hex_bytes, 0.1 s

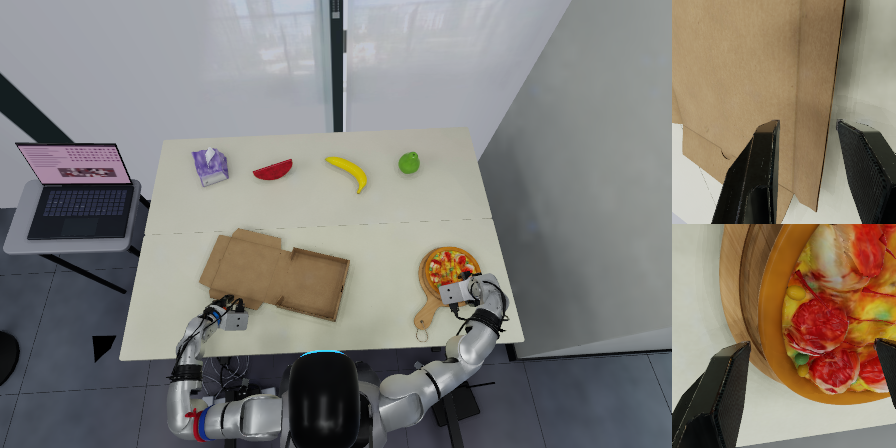R 354 1014 273, 2 97 24, -22 -23 95, 62. L -320 1023 241, 16 80 59, -19 61 -77, 29. Camera 1062, -1 90 43, 100 2 0

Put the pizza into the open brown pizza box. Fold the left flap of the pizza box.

8017FB8267F88027FE3DB7FE804824800800800A86
